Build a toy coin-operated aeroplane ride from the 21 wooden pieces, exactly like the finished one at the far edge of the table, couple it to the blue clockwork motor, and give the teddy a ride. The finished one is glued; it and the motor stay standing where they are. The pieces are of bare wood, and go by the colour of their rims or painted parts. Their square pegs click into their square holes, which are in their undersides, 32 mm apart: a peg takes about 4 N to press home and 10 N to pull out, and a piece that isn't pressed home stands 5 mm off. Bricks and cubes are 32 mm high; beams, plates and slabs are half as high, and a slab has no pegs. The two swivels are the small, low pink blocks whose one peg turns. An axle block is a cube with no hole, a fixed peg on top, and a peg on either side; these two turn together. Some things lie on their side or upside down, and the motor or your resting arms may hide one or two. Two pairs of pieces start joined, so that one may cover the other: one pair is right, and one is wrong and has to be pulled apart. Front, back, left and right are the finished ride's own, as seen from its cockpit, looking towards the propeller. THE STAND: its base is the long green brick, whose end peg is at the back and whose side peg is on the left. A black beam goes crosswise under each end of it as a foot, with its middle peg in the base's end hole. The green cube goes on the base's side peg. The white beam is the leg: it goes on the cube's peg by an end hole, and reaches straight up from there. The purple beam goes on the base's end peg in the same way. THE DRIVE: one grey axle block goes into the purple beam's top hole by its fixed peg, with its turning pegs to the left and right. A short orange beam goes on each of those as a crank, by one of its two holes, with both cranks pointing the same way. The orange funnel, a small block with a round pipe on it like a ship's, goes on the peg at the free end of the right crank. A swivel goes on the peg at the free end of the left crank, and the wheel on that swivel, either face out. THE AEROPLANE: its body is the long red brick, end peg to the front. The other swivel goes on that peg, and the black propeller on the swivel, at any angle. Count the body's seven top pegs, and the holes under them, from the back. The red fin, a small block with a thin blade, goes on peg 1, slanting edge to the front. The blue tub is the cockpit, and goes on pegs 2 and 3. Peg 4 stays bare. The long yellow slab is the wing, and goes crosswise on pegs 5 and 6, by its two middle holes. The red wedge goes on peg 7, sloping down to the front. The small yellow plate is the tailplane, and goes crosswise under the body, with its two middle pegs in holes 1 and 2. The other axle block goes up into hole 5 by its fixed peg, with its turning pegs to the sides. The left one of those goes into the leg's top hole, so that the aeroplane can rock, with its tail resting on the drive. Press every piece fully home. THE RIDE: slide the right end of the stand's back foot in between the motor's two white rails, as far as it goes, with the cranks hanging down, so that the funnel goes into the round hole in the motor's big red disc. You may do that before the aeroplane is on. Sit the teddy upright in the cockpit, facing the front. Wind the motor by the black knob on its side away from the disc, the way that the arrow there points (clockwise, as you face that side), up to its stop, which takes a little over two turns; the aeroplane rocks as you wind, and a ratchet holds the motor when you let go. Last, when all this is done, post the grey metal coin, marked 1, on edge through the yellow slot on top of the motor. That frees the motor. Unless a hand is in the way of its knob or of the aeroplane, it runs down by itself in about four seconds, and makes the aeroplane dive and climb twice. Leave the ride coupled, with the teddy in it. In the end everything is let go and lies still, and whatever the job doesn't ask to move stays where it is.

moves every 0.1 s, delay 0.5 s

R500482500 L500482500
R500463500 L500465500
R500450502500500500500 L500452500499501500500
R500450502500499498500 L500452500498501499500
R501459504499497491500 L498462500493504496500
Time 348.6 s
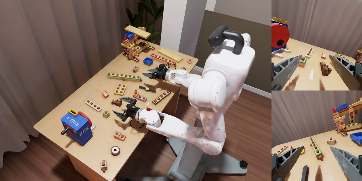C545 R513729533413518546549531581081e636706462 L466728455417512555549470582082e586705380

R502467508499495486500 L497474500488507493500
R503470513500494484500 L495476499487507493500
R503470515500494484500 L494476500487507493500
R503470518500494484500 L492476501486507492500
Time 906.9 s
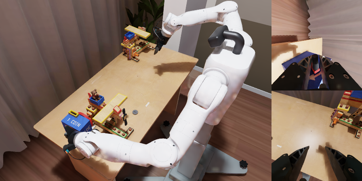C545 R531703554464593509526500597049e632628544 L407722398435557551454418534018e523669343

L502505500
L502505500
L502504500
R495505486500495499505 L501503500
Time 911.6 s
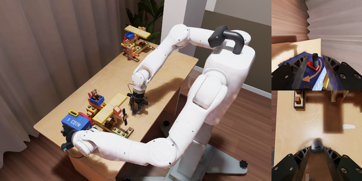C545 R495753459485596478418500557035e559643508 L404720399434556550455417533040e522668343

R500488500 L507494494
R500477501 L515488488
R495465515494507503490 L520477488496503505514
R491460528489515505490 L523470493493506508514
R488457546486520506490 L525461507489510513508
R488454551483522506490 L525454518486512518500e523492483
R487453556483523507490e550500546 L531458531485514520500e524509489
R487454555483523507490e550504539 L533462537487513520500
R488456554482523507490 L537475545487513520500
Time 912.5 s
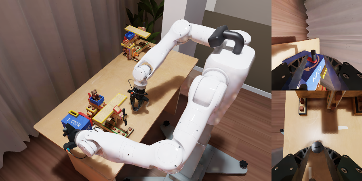C545 R495744461483595474421502562035e563638513 L410712396433554551459416535049e526662337

R489457553483522507490 L539485550486514520500
R491463545486519505490 L542496552486514519500
R493469537489515504490 L542501553486514519500
R494476528492511504490 L543504553485515519500e489491502
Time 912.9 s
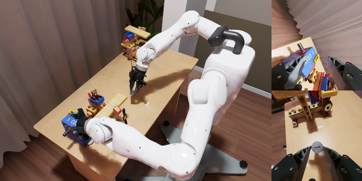C545 R490726481465585461442513580035e579635531 L420695404428546553489418557053e534658330

R495481524493509503490 L543503553485515519500e480484506
R497489513496505502490 L542501553486514519500
R498496505 L543501554485515519500
L543502553484515520500
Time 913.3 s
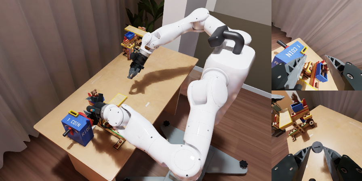C545 R487711499447573456465528589035e594636540 L435688423426535557524434571053e536657329

R499498499 L547507556480517522500e516593512
R499498499 L555512561481519520500e544657494
R499498499 L546506553482514524500e557678488
L548502558480515529500e558677500
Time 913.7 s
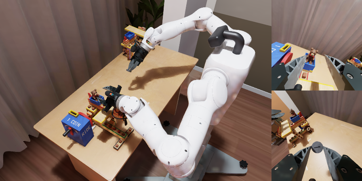C545 R485705507441568457473534590035e599636542 L450688443428525564552459575053e526647333

L554502564482516527500e561677508
L550509558486516520500e571677503
L542514550486514518500e581681493
L529522537488511516500e590683475
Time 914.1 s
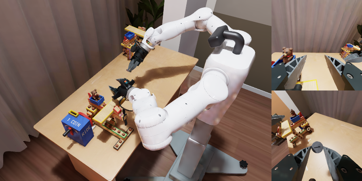C545 R485705506441568456473534590035e599636542 L465689462435522573573488568053e508632349

L522527527491510513500e597686456
L512528515492507510500e601688437
L509523511493506508500e604688424
L504512505496503504500e605688411
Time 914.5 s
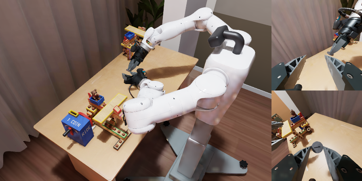C545 R485705506440567456473534590035e599636542 L483690484443519580581531550053e498638367

L502504502e606688403
Le606688400
Le606688399
L496503507
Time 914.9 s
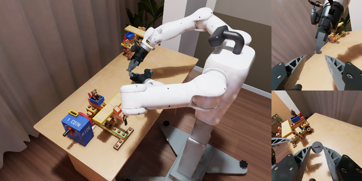C545 R485705506440567456473534590035e599636542 L491700494450520584579550535053e494638384

L492504513
L490504517e500490527
L491504518e501488531
L491502518
L490503517
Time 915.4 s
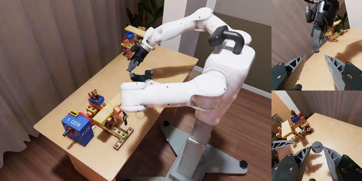C545 R485705506440567456473534590035e599636542 L492702495451521585578553532053e494637388

L492502513e503492522
L494502511e504488524
L497500507
L498500503
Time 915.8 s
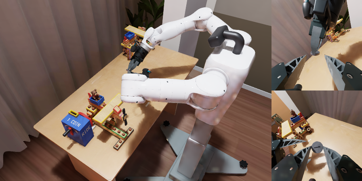C545 R485705506440567456473534590035e599636542 L489703500451521585579552533053e494635395

L499500501500499501460e503493511
L499500501500499500460e503493511
L501499502499501501460
L500499501500501500466
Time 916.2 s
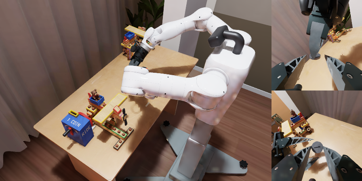C545 R485705506440567456473534590035e599636542 L486705506451521585579553532053e495632403

L500500501500500500466
L500500501500500500466
R500500500500500500514
R500500500500500500514
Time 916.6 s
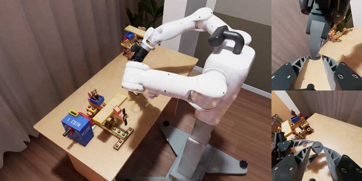C545 R485705506440567456473534590035e599636542 L485705506450521584578553533035e496630406

R500500500500500500512
hold
hold
hold
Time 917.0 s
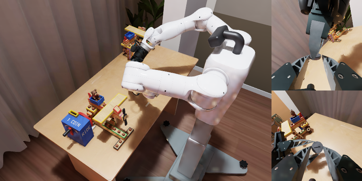C545 R485705507440567457473534590035e599636542 L485705506450521584578553533035e496630406

hold
R505495503
R510489506
R516481513 Le505490513
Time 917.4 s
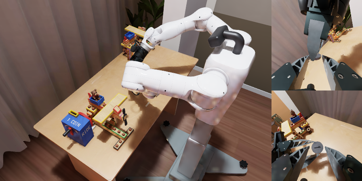C545 R485705507440567457473534590047e599636542 L485705507451521584578553532035e496630407

R519476517 Le506487517
R523486525503504497500 L494485493
R525497530506508494500 L486473483
R533504538509512491500 L475463471
R540506544510514490500 L469460463e506461454
R543506548511514489500 L460469454
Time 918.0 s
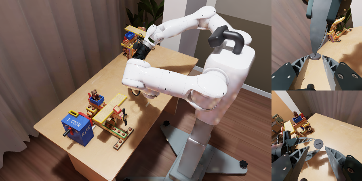C545 R490700509441567456472535590047e604634543 L485705506451521584578553532035e497627407

R543506548511515489500 L456479450
R542504547511515489500 L453491445
R542505545510514489500 L453494446
R534504538509511491500 L452497446e511505452
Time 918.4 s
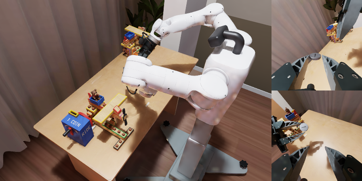C545 R501699522443577470487528595047e615631545 L479695499452522585579553531035e497618398

R528504531507509493500 L453497447e512508455
R521503523505507494500 L459499455502497500490
R518502519504506495500 L467502464
R509501510503503498500 L482510480
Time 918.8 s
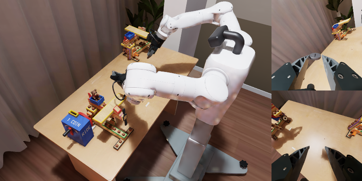C545 R518702540453588494511513599047e626629545 L463689480452522585579553530035e500611378

R503501504 L492516491
Re499492499 L500511499
R501500502e499492499 L500502501
R501499502
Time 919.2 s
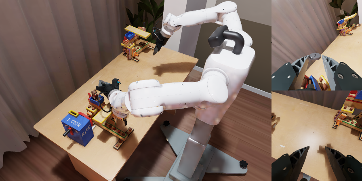C545 R528703551462592506523503597047e631628545 L449689463451522585578553532035e504614363

L499498500
L499497500
L499498500
L499498501
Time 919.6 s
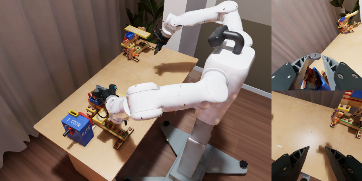C545 R531704554464593509525500597047e632627544 L444694458451521584578554532035e503617362

hold
hold
L499499498e501499499
L495496493499499501490e503498496
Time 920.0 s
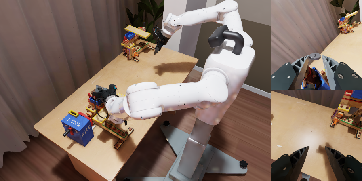C545 R530703554464593509525500597047e632627544 L444694458451521584578553532035e503617363

L489493485498497503490e506496491
L484490477498496504490e508495486
L482488470498495504490e511495482
L480486464498493504490e514495478
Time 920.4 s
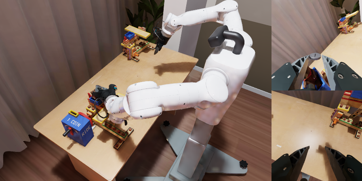C545 R531704554464593510525500597047e632627544 L444694458451521584578553533035e503617363

L479485460498492504490e517497475
L481486459498493504490e519500473
L483488458499492503490e520504472
L485491459500492502490e520508472
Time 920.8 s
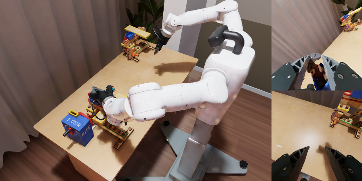C545 R531704554464593510525500597047e632626544 L439691451446521582575557534035e505615359

L489495464500493501490e520512473
L492499470501493500490e519517475
L496503478503494499490e517521478
L501508488504497498490e514525481
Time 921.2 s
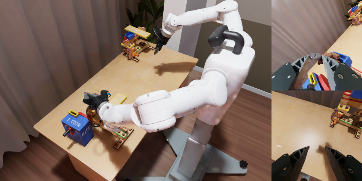C545 R531704554464593510525500597047e632626544 L433687437439521576569562539035e511614351

L504511499504499497490e510528485
L506511510504500497490e507529490
L508510521504502497490e502530495
L511510530504504497490e499529499
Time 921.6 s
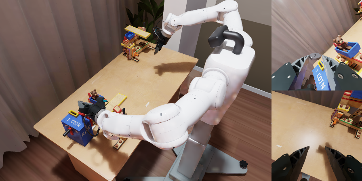C545 R531704554464593510525500597047e632626544 L428686421430521568563562546035e519620339

L513508538504506497490e495527503
L515505543503508498490e492525507
L515502545503509499490e490521509
L516501545502509499490e489517511
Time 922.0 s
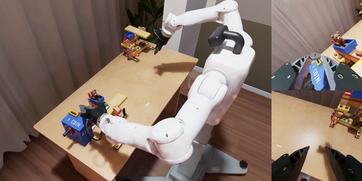C545 R531704554464593510525500597047e632626544 L430692420430521568565558549035e523631334

L515498543501508500490e488513512
L514496540500508500490e488510512
L515496536500508500490e489507511
L514498530499507501490e491505510
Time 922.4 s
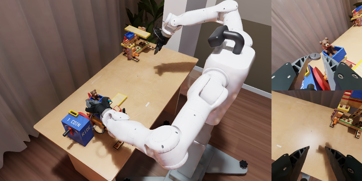C545 R531704554464593510525500597047e632626544 L435696435437521575572553545035e521641335

L511500522499505501490e493504508
L511504515499504499490e496503505
L507504507e498502502
L506505504
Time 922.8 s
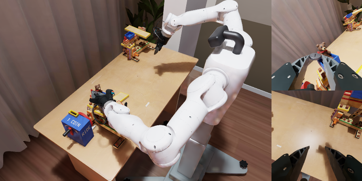C545 R531704554464593510525500597047e632626544 L440695450445520581576553538035e517647339

L506505504
L506505504
L506505504
L506504504
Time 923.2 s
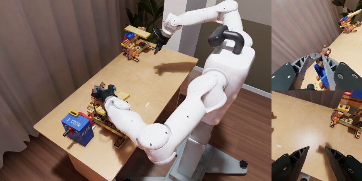C545 R531704554464593510525500597047e632626544 L442694457448520583577554535035e514648342

L506504504
L506505504
L506505504
L506505504
L506504504
L506504504
L506505504
L506505504
L503492502
L499479499499500500490
L493471495490503500490
L488468491482506499490
L475470481478506500490
L467479476476507500490
L463486473476507499490
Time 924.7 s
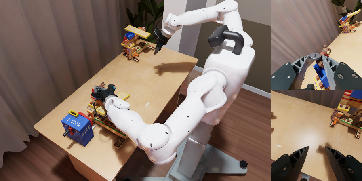C545 R531704554464593510525500597047e632626544 L442693456449522583578554533035e515647341

L463490474476507499490
L464497475475507499490
L465502477475507498490
L470513480475507498490
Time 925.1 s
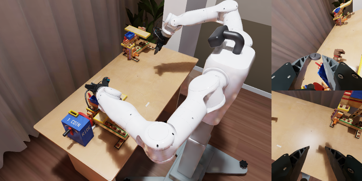C545 R531704554464593510525500597047e632626544 L438686451458547578582557509035e514643341

L473520481475507498490
L479526485476507497490
L481527487477507497490
L486523491481506498490
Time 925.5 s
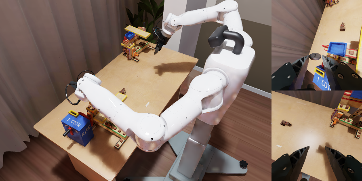C545 R531704554464593510525500597047e632626544 L424686438468575558582552478035e506643352

L490518493485503499490
L495509496492501499490
L499503500
hold
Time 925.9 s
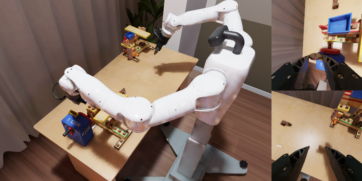C545 R531704554464593510525500597047e632626544 L415694431475591534580539455035e498641367

hold
hold
hold
R489507489500494502511 L492500486501498504490
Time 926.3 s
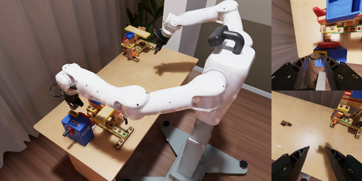C545 R531704554464593510525500597047e632626544 L411701428479596515578526443035e495640381

R478514479500488504511 L484499472501496508490
R469523466499483506506 L478505454501494512490
R463527461499480507500 L476511450501494514490
R461531457499478507500 L482522456501494511490
R460532457499477507500 L488528469501494509490
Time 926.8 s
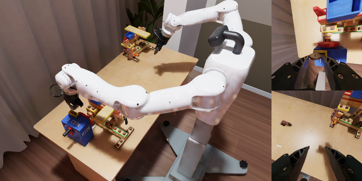C545 R530704553463592509524500597050e631627544 L410701427477596516578527443035e495640380

R461534456499477507500 L493527480500496507490
R462534457499478507500 L496523484499497505490
R462534457499478507500 L498513491
R461534457499477507500 L501506496
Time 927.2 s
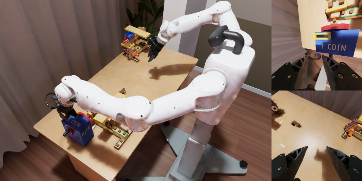C545 R516711540452588499499501600058e622629545 L400703411460590516576543450035e498642368

R461533457499478507500
R462532459500479507500e454535476
R468528465500482506500e462533475
R472523470499486505500
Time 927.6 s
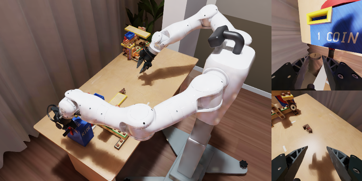C545 R499723523444581480466500594058e605634543 L397712404451586514574550455035e500645362

R479517478500490503500
R483513482500492503500
R491507491499496502500
R497503497
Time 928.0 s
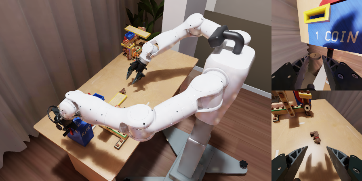C545 R484734507445575462439494579058e587644536 L397712403450586514574550455035e500646362

hold
hold
hold
R495506496499499503500 L496505500
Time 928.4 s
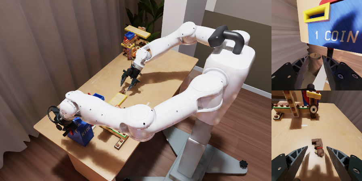C545 R476740499447572455429491569058e577651528 L397713403450586514574550455035e501646362

R491513492499498507500 L493510501
R491517489499499504500 L495513500
R491516489 L498513500
R491510491 L502509498
R493508492 L505506497
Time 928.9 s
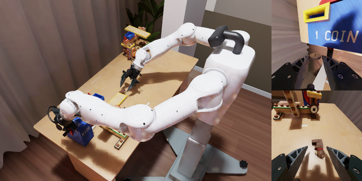C545 R475741499447571453428491569058e576653526 L397713403450586514574550455035e500646362

R496505495 L507503496
R498503497 L507502496
L506502497
L506502497
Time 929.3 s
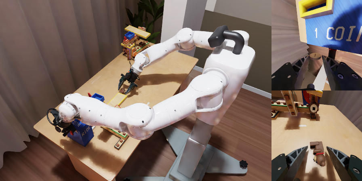C545 R471746495444568452428488568058e573658522 L395717403450586513574550455035e500647364

L506503497
L506505497
L505505497
L505505498
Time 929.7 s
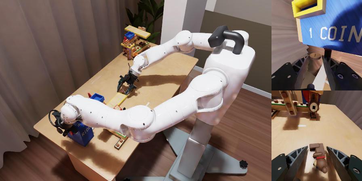C545 R470748494444568452428488568058e572660519 L397718402450586513574550455035e501648362

R500500500500500500460 L504505498
R500500500500500500460 L503504499
R500500500500500500460 L502503499
R500500500500500500460 L502503499
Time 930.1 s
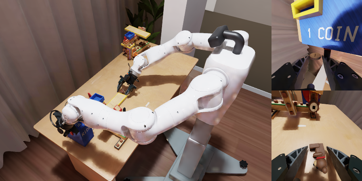C545 R470748494444568452428488568058e572660519 L398717401449585514573551455035e502647360

R500500500500500500460 L502503499
R500500500500500500460 L502502499
L501502499
hold
